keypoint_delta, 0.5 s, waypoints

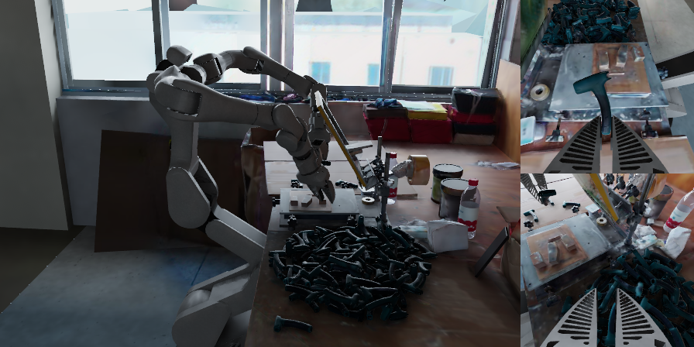R 223 653 1549, 39 80 45, 80 -6 -60, 31. L 246 700 1990, -2 85 -53, -100 3 9, 16. Base. Camera 809, 0 34 94, 100 0 0

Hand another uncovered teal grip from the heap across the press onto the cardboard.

R543501454505544374494510358 L529534552517536618486538623
